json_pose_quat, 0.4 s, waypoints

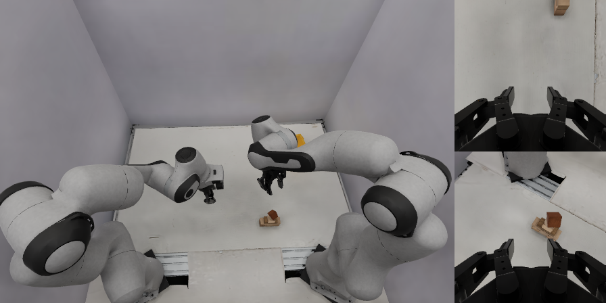R 294 -176 199, -42 -24 -87, -53 85 2, 49. L 288 89 171, 1 -22 -97, -100 -1 0, 50. Camera -151 49 1168, 55 -2 -84, -3 -100 1
{"right": {"position": [0.294, -0.176, 0.199], "rotation": [0.246, 0.271, -0.929, 0.060], "gripper": 0.049}, "left": {"position": [0.288, 0.089, 0.171], "rotation": [0.077, 0.706, -0.699, 0.081], "gripper": 0.050}}

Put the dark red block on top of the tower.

{"right": {"position": [0.299, -0.181, 0.199], "rotation": [0.249, 0.275, -0.926, 0.074]}, "left": {"rotation": [0.076, 0.702, -0.703, 0.086]}}
